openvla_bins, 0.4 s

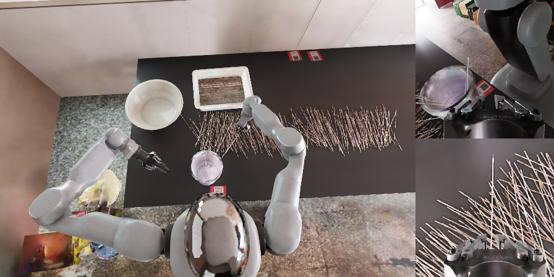R 203 -37 1380, -11 45 88, -82 -55 18, 19. L -213 163 1079, 70 55 46, -61 79 -2, 19. Camera 1389, -1 -37 -93

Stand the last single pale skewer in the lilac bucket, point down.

142 117 167 148 147 122 51 128 128 128 128 128 128 50
